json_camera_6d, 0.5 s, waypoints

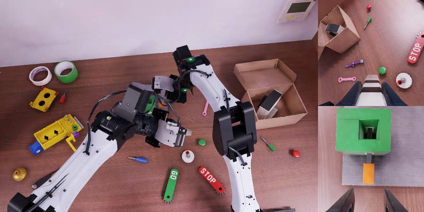R 33 -29 952, -44 41 80, 2 -89 46, 31. L 60 76 719, 83 21 52, -25 97 1, 20. Camera 919, -2 -47 -88
{"right": {"position": [0.033, -0.029, 0.952], "rotation": [-0.899, -0.217, -0.379, 0.018, -0.885, 0.465], "gripper": 0.031}, "left": {"position": [0.060, 0.076, 0.719], "rotation": [0.503, 0.140, -0.853, -0.254, 0.967, 0.009], "gripper": 0.020}}

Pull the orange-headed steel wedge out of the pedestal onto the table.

{"right": {"position": [0.027, -0.022, 0.963], "rotation": [-0.889, -0.240, -0.391, 0.032, -0.882, 0.470], "gripper": 0.031}, "left": {"position": [0.060, 0.076, 0.719], "rotation": [0.505, 0.140, -0.851, -0.254, 0.967, 0.008], "gripper": 0.000}}
